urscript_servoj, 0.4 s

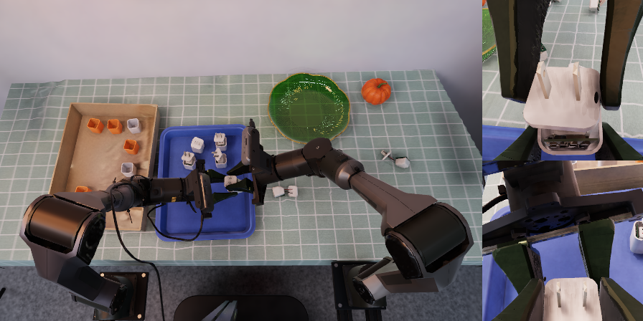R joints 26 94 -49 77 49 -112, 235 10 158, -1 82 -57, 99 -6 -10, 29. L joints -20 104 -31 72 -62 -23, 233 15 108, 12 -92 -38, -99 -11 -4, 31. Camera -3 -2 900, 36 -1 -93, -4 -100 0
servoj([0.4575, 1.6430, -0.8486, 1.3491, 0.8541, -1.9531]) # right
rq_move(179) # right
servoj([-0.3449, 1.8113, -0.5456, 1.2637, -1.0784, -0.3943]) # left
rq_move(176) # left

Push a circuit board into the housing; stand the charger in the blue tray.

servoj([0.4464, 1.6555, -0.8330, 1.3615, 0.8533, -1.9671]) # right
rq_move(147) # right
servoj([-0.3446, 1.8113, -0.5459, 1.2651, -1.0775, -0.3943]) # left
rq_move(255) # left
